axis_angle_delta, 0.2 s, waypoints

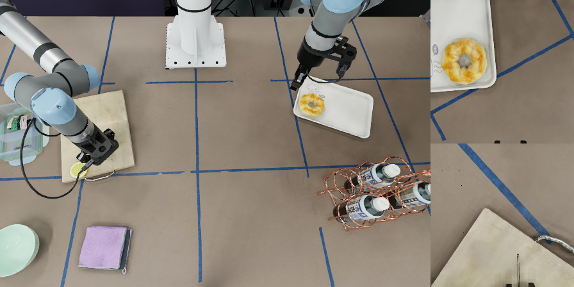R 533 -326 38, 0 0 -100, 75 -66 0, 20. L 384 318 205, 0 1 -100, 86 -51 0, 24. Camera 853 1 810, -41 6 -91, 6 100 4

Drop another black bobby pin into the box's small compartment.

right position: 0.1 0.1 -0.3; rotation: 0.05 0.02 1.00 0.6; gripper: 2.0
left position: 0.0 0.0 0.0; rotation: -0.52 -0.36 -0.77 0.3; gripper: 2.5
